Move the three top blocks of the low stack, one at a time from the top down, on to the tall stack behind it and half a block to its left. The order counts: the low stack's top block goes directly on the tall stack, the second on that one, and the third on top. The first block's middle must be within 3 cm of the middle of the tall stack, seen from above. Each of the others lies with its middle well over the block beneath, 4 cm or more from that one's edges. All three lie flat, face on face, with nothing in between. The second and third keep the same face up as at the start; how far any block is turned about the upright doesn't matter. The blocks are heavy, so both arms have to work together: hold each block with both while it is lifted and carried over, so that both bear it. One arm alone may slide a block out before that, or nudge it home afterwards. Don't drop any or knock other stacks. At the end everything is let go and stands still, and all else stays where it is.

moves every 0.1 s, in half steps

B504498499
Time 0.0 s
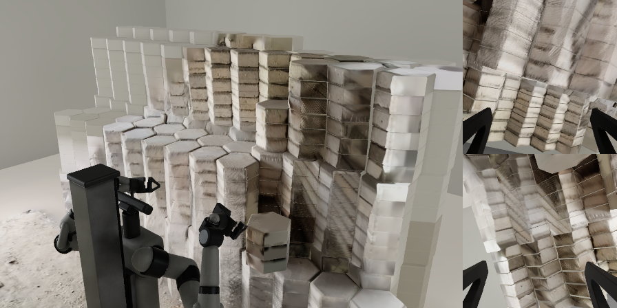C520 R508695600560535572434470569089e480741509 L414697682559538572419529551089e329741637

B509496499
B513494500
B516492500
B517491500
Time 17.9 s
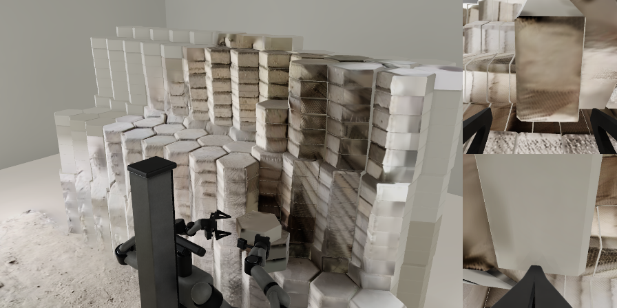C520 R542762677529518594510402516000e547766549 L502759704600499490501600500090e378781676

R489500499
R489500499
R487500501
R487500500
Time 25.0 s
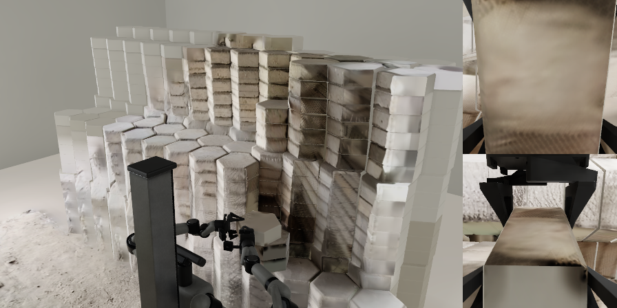C520 R517761690490501599497400501073e550766561 L518762706600497492503600500073e389773685

R499492498504500483490 L495476507503498485490
R499490498506500482490 L495470507503498482490
R499486498506500482490 L495466507504498480490
R500484497506500482490 L495460507506498482490
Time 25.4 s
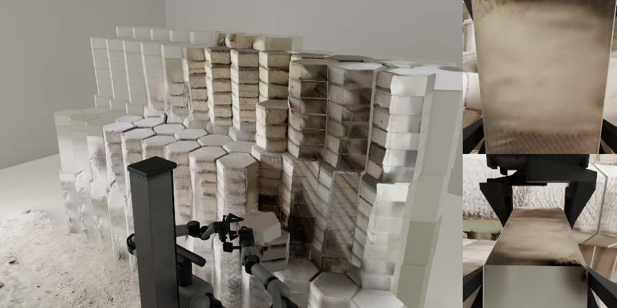C520 R517762690490502599491400501073e550766561 L518762706599491492509600500073e389774685

R500480497507500484490 L495454507507496484490
R500474497508500485490 L494448508507496484490
R499466498507500486490 L494442508507496486490
R499458498508500488490 L494434508507496486490
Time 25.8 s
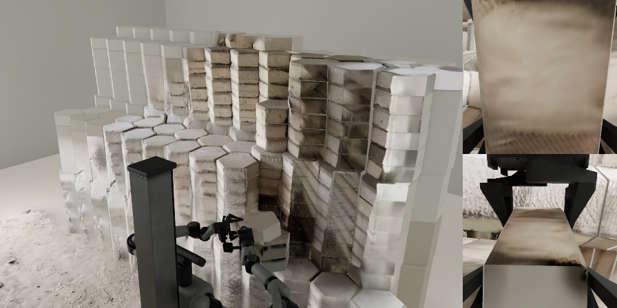C520 R516762690489503599489401501073e550765561 L517762706599489492511599500073e389774686

R499452496509500489490 L492426506508496488490
R499444496509500489490 L492418506510496487490
R496438495511500488490 L491412505511496485490
R495432494514500488490 L490406503513496484490
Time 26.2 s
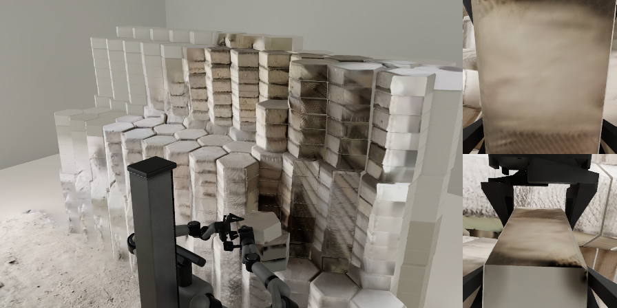C520 R517761690489506599489401504074e550765561 L518762706599491493509600497073e389773686

R494426492514500488490 L488400502513496484490
R491420492515500487490 L486392502513498481490
R489414491517498486490 L484388500514498480490e500494497
R488410489518498484490 L482382500516496479490e499494496
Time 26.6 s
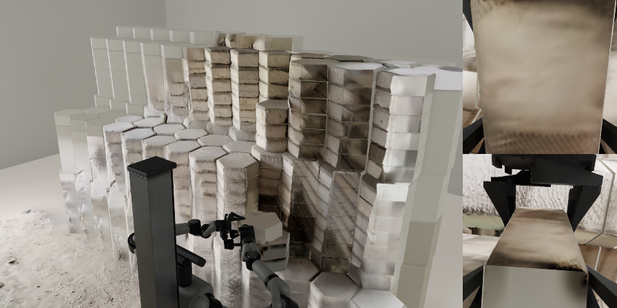C520 R518760691490508599491401508075e549764561 L519761707600495492505600496073e390773686

R485410489521498485490 L479382500515496474490
R485410489521498485490 L477382498515498474490
R485412489522498486490 L477384498515498474490
R485414489522498486490 L477384498515498474490
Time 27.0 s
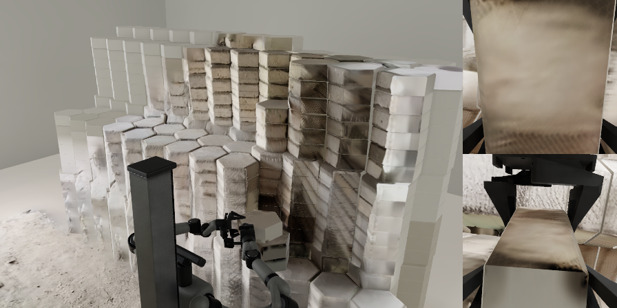C520 R518759691491509599490401508075e549763561 L520760707600495492505600496073e390773686

R485416489522498486490 L479388500515496474490
R485418489522498486490 L479390500515496474490
R485418489522498486490 L477388498516498473490
R485418489522498486490 L477388498516498473490
R485418489522498486490 L477388498515498474490
R487418488522496486490 L477388498515496474490
R488408486525498486490 L477378498518496474490
R488400486528498487490 L478368495522498476490
